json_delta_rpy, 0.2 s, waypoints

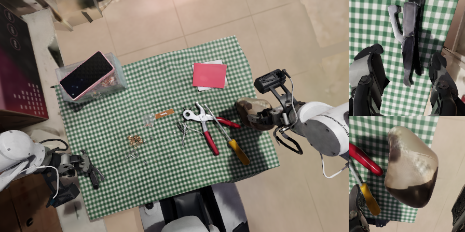R 331 -354 114, 24 4 -97, 14 -99 0, 118. L 316 292 59, -45 -15 -88, -17 98 -8, 55. Camera 374 -71 683, 3 0 -100, -29 -96 -1

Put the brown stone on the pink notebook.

{"right": {"position": {"x": 8.6, "y": -2.6, "z": -23.9}, "rotation": {"roll": -1.2, "pitch": 7.0, "yaw": -0.1}, "grip": 0.99}, "left": {"position": {"x": -0.1, "y": -0.1, "z": 0.0}}}
